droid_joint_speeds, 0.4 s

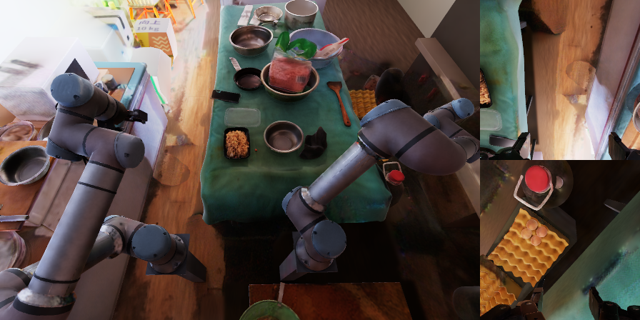R joints 29 -56 84 -120 -68 -98, 534 -799 459, 35 15 -92, -59 80 -9, 55. L joints 73 -127 113 -102 -80 -15, 369 377 779, 48 3 -88, -2 100 2, 87. Camera -194 -15 1405, 53 1 -85, -1 -100 -2

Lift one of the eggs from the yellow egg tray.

[0.04, 0.63, -0.43, -0.16, -0.05, -0.18, 0.37, 0.00, 0.00, 0.00, 0.00, 0.00, 0.00, 0.00]
